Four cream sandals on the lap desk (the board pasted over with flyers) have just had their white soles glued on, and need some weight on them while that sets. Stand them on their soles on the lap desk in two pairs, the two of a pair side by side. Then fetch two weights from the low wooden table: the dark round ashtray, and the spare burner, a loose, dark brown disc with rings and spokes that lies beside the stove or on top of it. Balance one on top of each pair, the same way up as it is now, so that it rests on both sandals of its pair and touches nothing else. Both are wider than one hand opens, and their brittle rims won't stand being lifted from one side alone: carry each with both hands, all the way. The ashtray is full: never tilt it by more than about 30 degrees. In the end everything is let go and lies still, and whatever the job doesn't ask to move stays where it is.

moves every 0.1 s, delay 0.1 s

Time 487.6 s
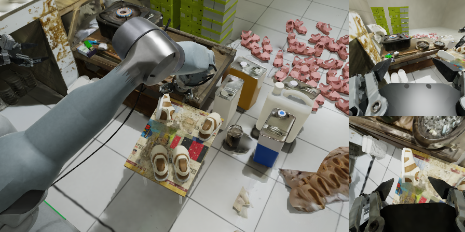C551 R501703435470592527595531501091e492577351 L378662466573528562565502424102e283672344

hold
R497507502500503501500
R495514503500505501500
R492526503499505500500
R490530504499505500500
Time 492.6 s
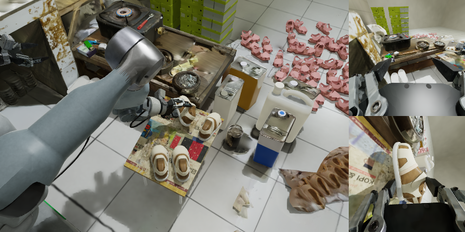C551 R521712429579551535553415504070e486593365 L378662466573528562565502424102e283672344

R505507500500500497490
R503504502501500497490
R503504501
R502504501e508513494
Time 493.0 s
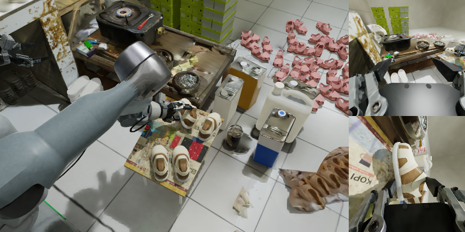C551 R521715429580549534551414503070e489601363 L378662466573528562565502424102e283672344

R503503501e509513493
R503502500
R502498502
R502498501
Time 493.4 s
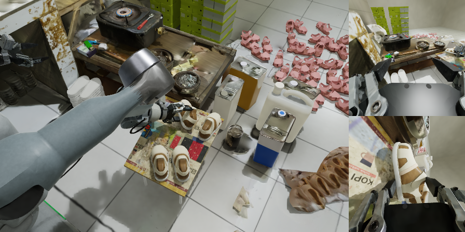C551 R522716429580549535551414503070e490604362 L378662466573528562565502424102e283672344

R502498501
R502498501
R502498501
R501498501
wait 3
R501499501500500500523
R501499501500500500523
R500500500500500500519
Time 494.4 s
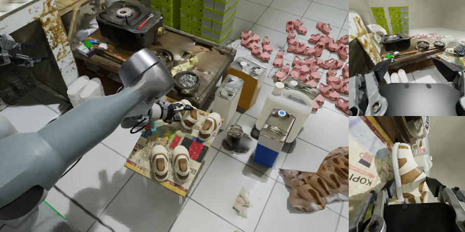C551 R522715429581548535550413503086e490604362 L378662466573528562565502424102e283672344

R499502499499500500505
R499502499
R499502499
R499502499
